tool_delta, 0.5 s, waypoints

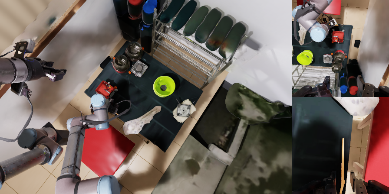R -261 1266 197, 0 100 0, -50 0 -87, 32. L -359 688 277, 24 88 40, -85 0 52, 60. Camera 1299, 0 98 22, 100 0 0

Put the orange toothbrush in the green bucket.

R501500519500500500500 L500500500500500500501
